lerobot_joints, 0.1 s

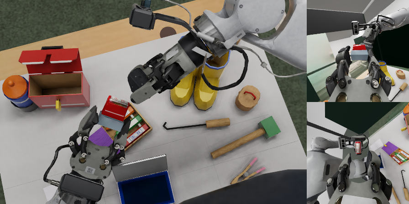R joints -7 -50 15 -86 45 -16 65, 391 14 395, -27 90 -33, 60 -11 -79, 46. L joints 97 -65 -66 -112 92 -1 37, 365 67 371, 62 -59 51, -52 -80 -29, 48. Camera 193 38 1048, 26 -7 -96, -28 -96 0
{"right_j1.pos": -7.4, "right_j2.pos": -49.7, "right_j3.pos": 14.9, "right_j4.pos": -86.5, "right_j5.pos": 45.5, "right_j6.pos": -16.1, "right_j7.pos": 65.2, "right_grip.pos": 38, "left_j1.pos": 97.2, "left_j2.pos": -65.3, "left_j3.pos": -65.8, "left_j4.pos": -112.4, "left_j5.pos": 91.6, "left_j6.pos": -1.3, "left_j7.pos": 37.5, "left_grip.pos": 40}

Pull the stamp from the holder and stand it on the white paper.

{"right_j1.pos": -7.3, "right_j2.pos": -49.9, "right_j3.pos": 15.0, "right_j4.pos": -86.4, "right_j5.pos": 45.5, "right_j6.pos": -15.9, "right_j7.pos": 64.7, "right_grip.pos": 38, "left_j1.pos": 97.1, "left_j2.pos": -65.4, "left_j3.pos": -65.6, "left_j4.pos": -112.1, "left_j5.pos": 91.6, "left_j6.pos": -1.4, "left_j7.pos": 37.5, "left_grip.pos": 4}
